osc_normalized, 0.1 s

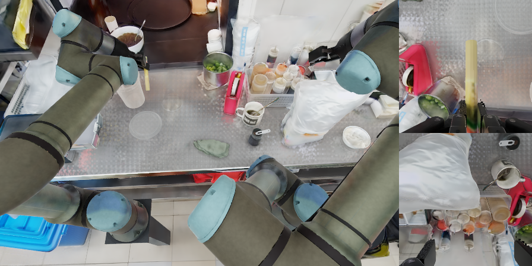R 372 -368 419, 50 0 -87, 1 100 0, 88. L 520 228 291, 30 -48 -82, 30 87 -40, 15. Camera -140 19 920, 49 1 -87, -3 -100 -2

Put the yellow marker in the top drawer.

[0.000, 0.000, 0.000, 0.000, 0.000, 0.000, -1.00, -0.142, 0.121, -0.036, 0.031, 0.059, 0.070, 1.00]
